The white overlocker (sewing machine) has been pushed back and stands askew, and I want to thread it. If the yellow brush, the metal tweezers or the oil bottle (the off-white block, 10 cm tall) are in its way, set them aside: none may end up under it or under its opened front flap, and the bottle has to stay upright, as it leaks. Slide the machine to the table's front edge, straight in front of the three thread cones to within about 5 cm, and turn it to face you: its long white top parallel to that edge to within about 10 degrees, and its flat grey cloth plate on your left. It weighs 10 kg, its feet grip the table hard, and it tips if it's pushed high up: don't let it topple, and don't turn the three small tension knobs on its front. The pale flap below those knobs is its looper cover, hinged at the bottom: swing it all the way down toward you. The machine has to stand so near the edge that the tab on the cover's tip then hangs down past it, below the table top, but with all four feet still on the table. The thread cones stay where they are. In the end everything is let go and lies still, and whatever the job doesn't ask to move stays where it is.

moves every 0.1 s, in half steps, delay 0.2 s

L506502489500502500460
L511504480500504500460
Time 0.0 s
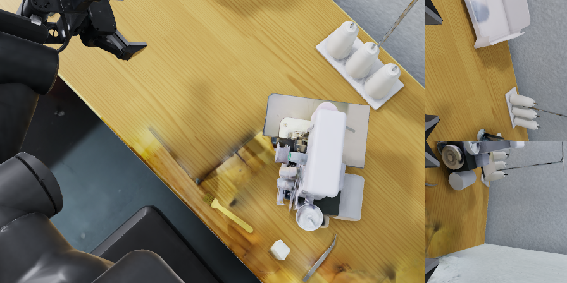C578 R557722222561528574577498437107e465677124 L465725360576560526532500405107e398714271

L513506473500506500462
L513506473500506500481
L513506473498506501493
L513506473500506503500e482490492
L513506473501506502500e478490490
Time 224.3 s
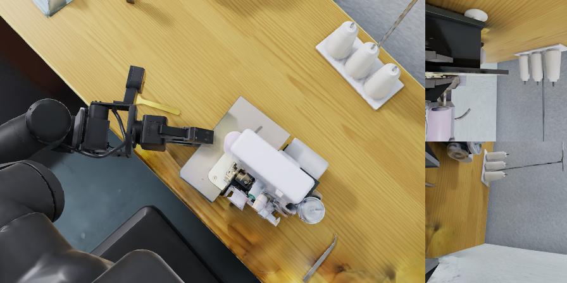C578 R557722222561528574577498437107e465677124 L496737305599506491506400498023e378699270

L489504491496500495500
L491502489496500493500
L492504491498500494500
L495504494
L497502497
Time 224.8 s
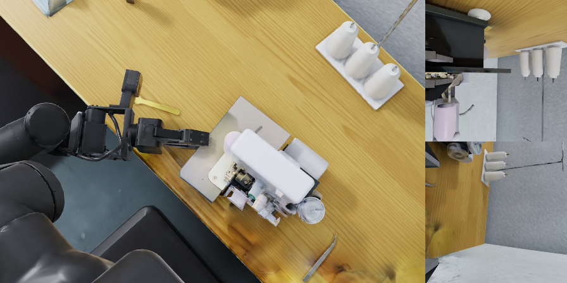C578 R557722222561528574577498437107e465677124 L494737304600500492500400499023e378700269

L499502496
L499500496
L499500496
Le511514480
Le527530458
L501498507e537536452
L501498507e543538452
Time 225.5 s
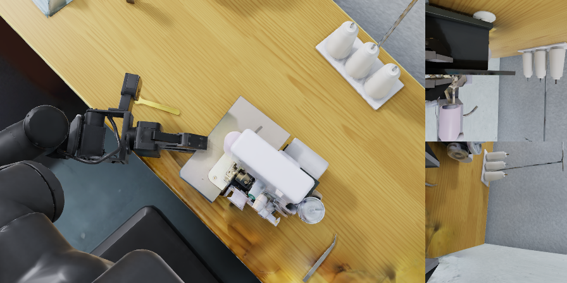C578 R557722222561528574577498437107e465677124 L494738302600500491500400500023e379701266

Le552540447
Le561542445
hold
L499504498
L498506494
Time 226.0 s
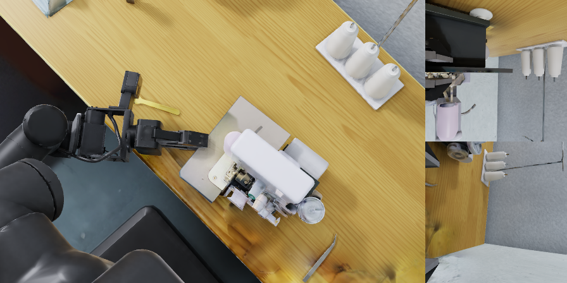C578 R557722222561528574577498437107e465677124 L494737303600500491500400499023e387708257

L499504496
hold
hold
hold
hold
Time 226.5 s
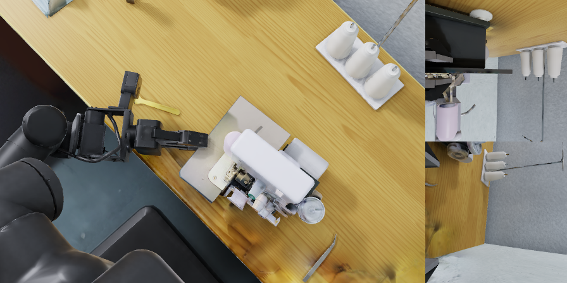C578 R557722222561528574577498437107e465677124 L494738303600500492500400500023e390710255

hold
hold
hold
L504500499
L507500499
L507500499e486492517
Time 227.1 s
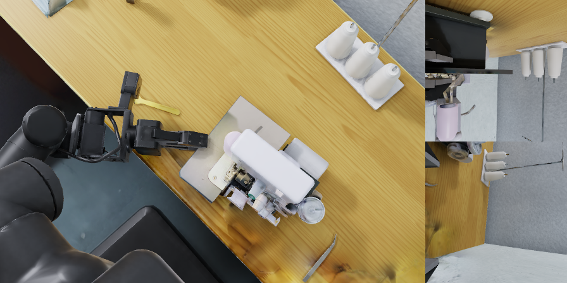C578 R557722222561528574577498437107e465677124 L494738303600500492500400500023e390710254

L504500499498502501477e483490517
L499502493498502501477
L499502496500500500488
L499502496500500500493
L499502496500502500493
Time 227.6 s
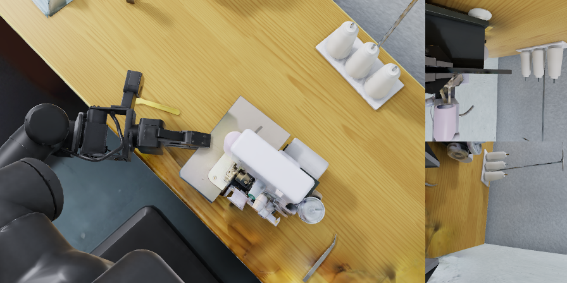C578 R557722222561528574577498437107e465677124 L495738303600500491500400500008e389709256

L499502496500502500493
hold
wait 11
L502492496499502498493
L506484495499502496493
L512476495498502491493
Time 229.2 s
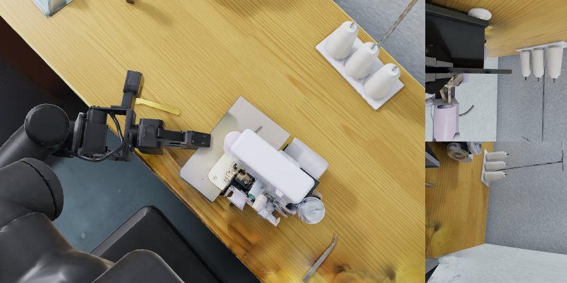C578 R557722222561528574577498437107e465677124 L495738303600500491500400499008e389709256

L513468494498502489493e491494514
L515460493498502486493e488492516
L515454493500502484493
L513448491501502486493
L515442490504502489493
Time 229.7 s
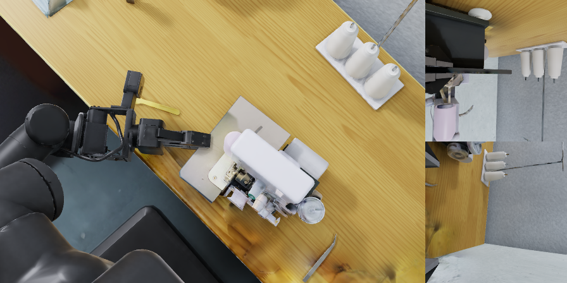C578 R557722222561528574577498437107e465677124 L495738303600500491500400500008e387708258

L516438488503504492493
L519434486503504492492e484488506
L521432484506504492492e484488506
L522432483506504492492
L521434484505502490492
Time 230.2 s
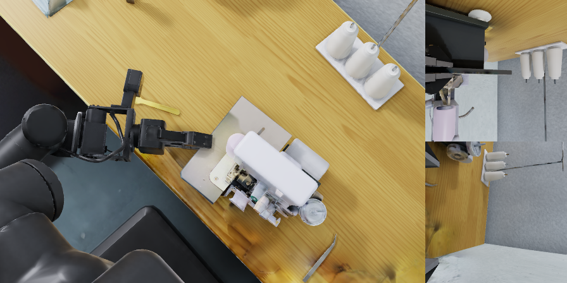C578 R557722222561528574577498437107e465677124 L496736303599507492506400496009e384706258

L521436487505502490492
L518440493502502487492
L517442498501502483492e496498514
L517444504500502482492e496498517
L517442507500500482492
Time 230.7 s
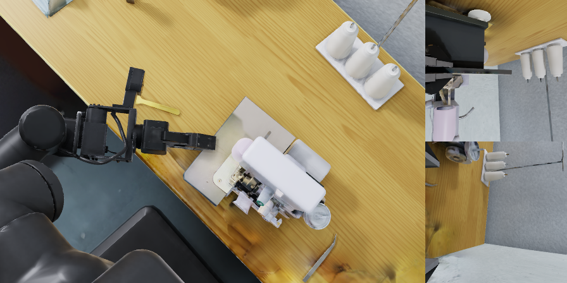C578 R557722222561528574577498437107e465677124 L497733302599512492511401491009e383705257

L515442511500500482492
L516440515500498482492
L516438518501498480492
L518436521501498480492
L518436527501500480492
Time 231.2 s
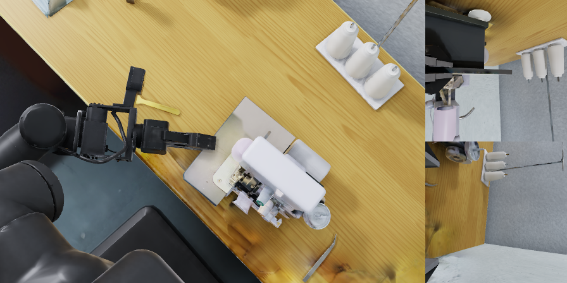C578 R557722222561528574577498437107e465677124 L497733302599512491511401491009e382704259

L518436530501502480492
L519436531501504480492
L523436533501506480492
L529436533501506480492
L529434530500506479492
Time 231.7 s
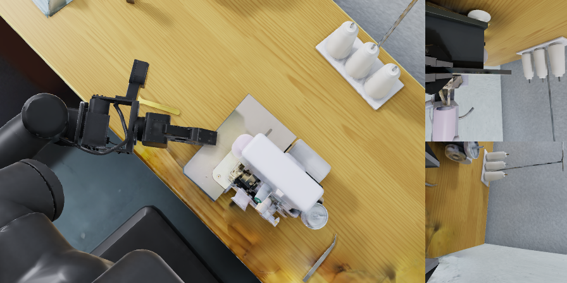C578 R557722222561528574577498437107e465677124 L498733304598512487511401491009e383705265

L525436529500506479492
L521438527500508482492
L521438527500508482492
L522438528501506480492
L522436531500506479492
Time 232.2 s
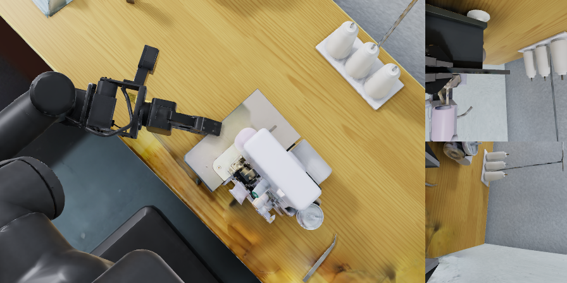C578 R557722222561528574577498437107e465677124 L500733309597512480510401490009e385705275

L525436531499508480492
L525434531500506482492
L526432530500506479492
L526432530500506479492
L528432532500506479492
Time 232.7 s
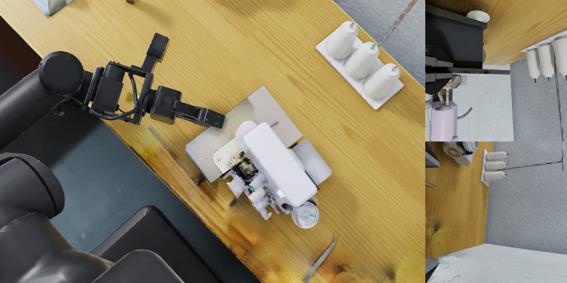C578 R557722222561528574577498437107e465677124 L501734312595512473509401489009e388705283

L538412531499512474491e533496559
L551388528498514467489e537496564
L548400530499512472490
L552396529494512468490e544500554
L550400530498510470490
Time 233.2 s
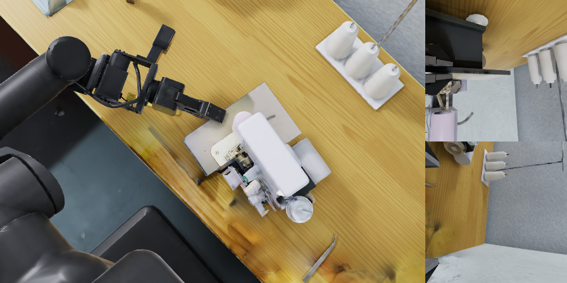C578 R557722222561528574577498437107e465677124 L501737316593515466512401488011e391704291

L534418526497508476491
L528434529499506480493
L530434532501506480493
L532432531500506479492
L532432531499506480492
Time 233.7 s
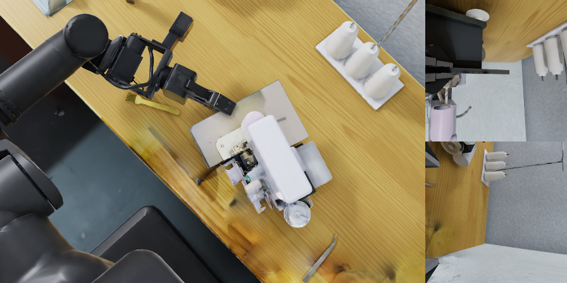C578 R557722222561528574577498437107e465677124 L506733318590510457506401489009e398703300

L533432529499508480493
L535430528500508479492
L536430527499506480492
L535430525497506479492
L532430525497508479492e531474542
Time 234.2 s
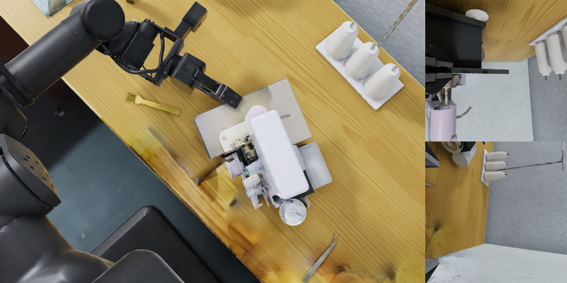C578 R557722222561528574577498437107e465677124 L509733322586510450505401488009e406702308

L532430525497508479492e530470543
L535424522492510475492e534470545
L542402509482516468489e545468551
L536422508485508473490
L523446514485500476492
